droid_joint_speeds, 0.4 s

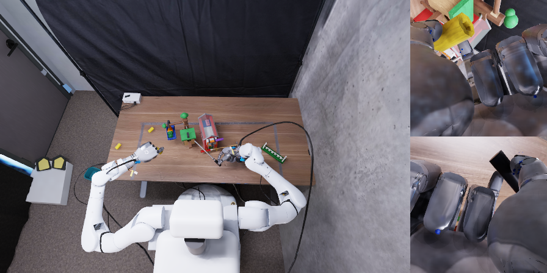R joints -44 -57 -23 -136 5 -57 55, 369 -91 158, -57 51 -65, -70 11 70, 14, tips -53 -151 231, -51 -172 231, -28 -145 135, -6 -146 132, 13 -153 122. L joints 95 54 -48 -123 54 -54 8, 391 262 303, 60 -9 -80, 59 -63 51, 21, tips -68 152 216, -69 183 217, -37 152 123, -16 154 122, 3 162 113. Camera -103 -32 1455, 46 2 -89, 1 -100 -2

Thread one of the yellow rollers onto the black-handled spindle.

[0.16, 0.21, -0.33, 0.21, -0.05, 0.18, 0.05, 1.00, 0.000, 0.000, 0.000, 0.000, 0.000, 0.000, 0.000, 0.000, 0.000, 0.000, 0.000, 0.000, 0.000, 0.000, 0.000, 0.00, 0.00, 0.00, 0.00, 0.00, 0.00, 0.00, 1.00, 0.000, 0.000, 0.000, 0.000, 0.000, 0.000, 0.000, 0.000, 0.000, 0.000, 0.000, 0.000, 0.000, 0.000, 0.000]
